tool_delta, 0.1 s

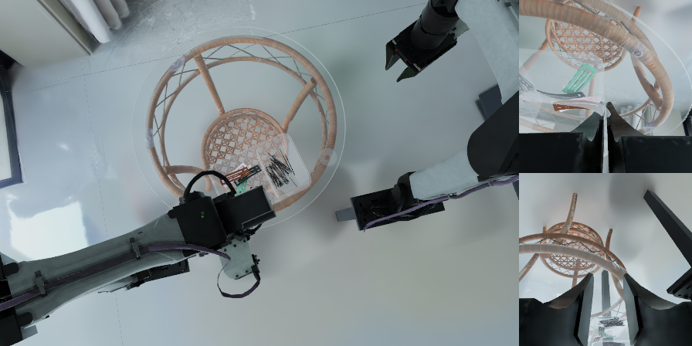R 296 641 345, 14 99 5, 58 -4 -82, 32. L -72 699 59, 10 99 8, -90 12 -42, 2. Camera 784, 0 98 18, 100 0 0

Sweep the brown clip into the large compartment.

R513496490504503501499 L489501520501505510498
